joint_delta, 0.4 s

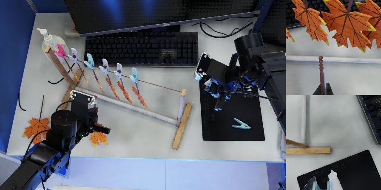R joints 13 96 92 -66 -26 -55, 357 -147 203, 16 50 -85, 95 -32 -1, 16. L joints -22 53 31 -12 -4 -4, 294 195 153, 75 -26 -61, -29 -96 5, 2. Camera 7 -19 987, 38 8 -92, 5 -100 -6

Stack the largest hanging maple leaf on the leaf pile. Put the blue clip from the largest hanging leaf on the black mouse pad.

R480515465496555456484 L646536552373572569498
